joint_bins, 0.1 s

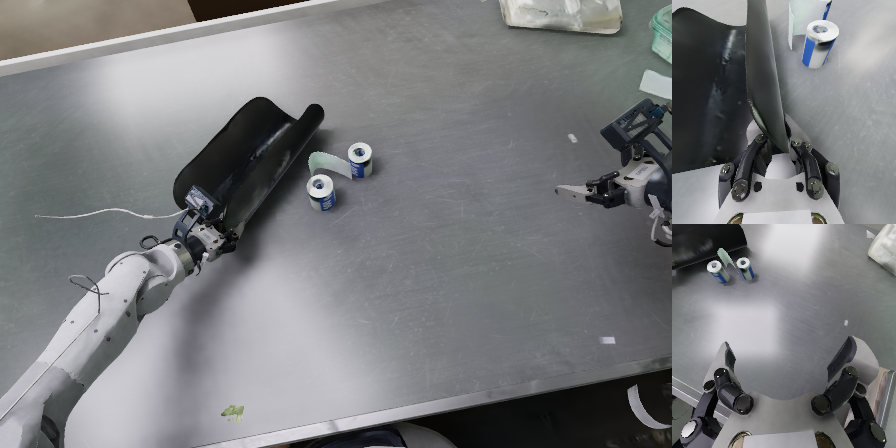R joints -100 -11 132 -103 2 -16 71, 455 -440 275, 76 32 -56, 40 -92 2, 126. L joints 16 -46 9 -69 14 -24 1, 612 157 59, 56 -70 -43, -78 -62 0, 7. Camera 144 -31 874, 46 -1 -89, -20 -98 -9

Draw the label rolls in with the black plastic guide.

128 128 128 128 128 128 128 255 130 128 128 125 125 137 128 0
